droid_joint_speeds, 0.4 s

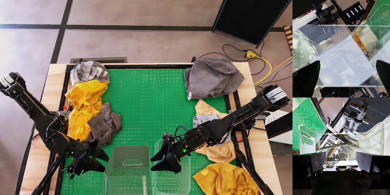R joints 25 92 63 13 0 61, -216 -6 256, -41 87 -28, -54 1 84, 66. L joints -45 60 40 2 -19 113, -215 171 258, -41 -87 -28, 56 0 -83, 69. Camera -303 23 1024, 42 0 -91, -1 -100 0

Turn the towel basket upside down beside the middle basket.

[-0.09, 0.17, 0.51, -0.83, -0.19, -0.52, 0.16, 0.11, 0.08, 0.36, -0.74, 0.28, 0.39, 0.12]
